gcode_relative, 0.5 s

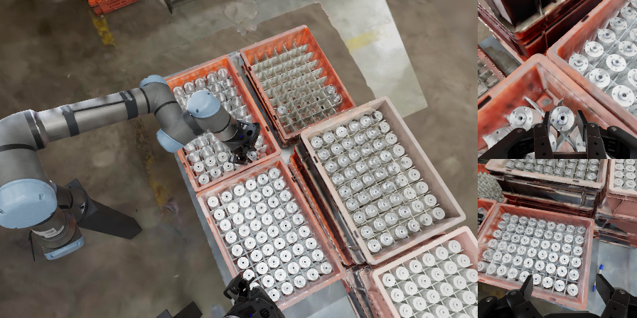R 375 -362 420, 52 2 -85, 0 -100 -2, 88. L 622 -26 210, 24 -40 -88, -86 -51 0, 41. Camera 370 -273 1265, 19 24 -95, 78 -63 0

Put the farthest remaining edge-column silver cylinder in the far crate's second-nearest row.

T2 G91 G1 X0.2 Y0.0 Z-3.7 A0.0 B0.0 C0.0 S40.6
